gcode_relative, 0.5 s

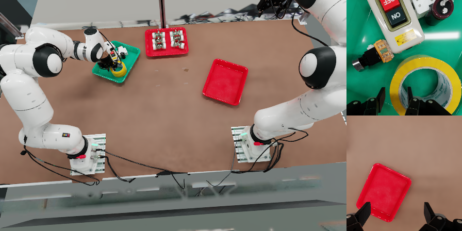R 542 -554 445, 2 1 -100, 0 -100 -1, 89. L 568 393 44, 0 1 -100, -5 -100 -1, 42. Camera -226 -9 1128, 35 -2 -94, -7 -100 -1

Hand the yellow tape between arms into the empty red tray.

T2 G91 G1 X0.1 Y0.4 Z-6.1 A0.0 B0.0 C0.0 S41.7
